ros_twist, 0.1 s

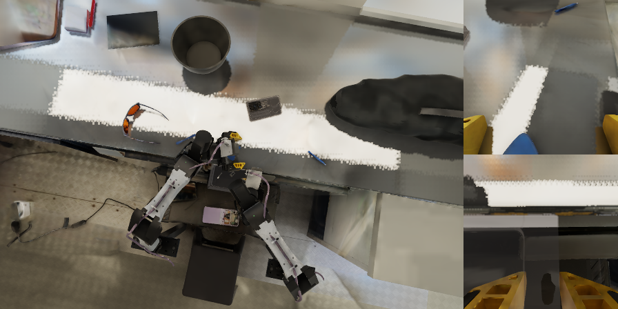R 348 -53 193, 56 0 -83, 3 -100 2, 25. L 453 15 251, 28 -89 -35, -95 -31 4, 93. Camera 276 11 1315, 15 3 -99, 20 -98 0

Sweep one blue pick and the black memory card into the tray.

right_twist: {linear: {x: 0.001, y: -0.003, z: -0.004}, angular: {x: 0.00, y: 0.00, z: 0.00}}
right_gripper: {position: 0.023}
left_twist: {linear: {x: -0.109, y: -0.018, z: 0.005}, angular: {x: 0.00, y: -0.05, z: -0.27}}
left_gripper: {position: 0.094}
